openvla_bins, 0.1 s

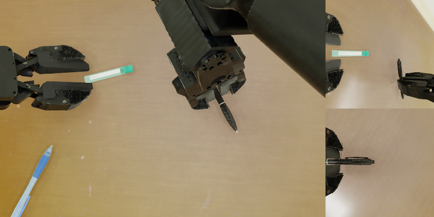R 79 -24 853, 18 25 95, 88 -47 -5, 10. L -127 -50 911, 88 -4 48, 20 94 -29, 23. Camera 846, -18 -25 -95

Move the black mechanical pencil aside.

135 116 127 129 128 128 11 128 128 128 128 128 128 68
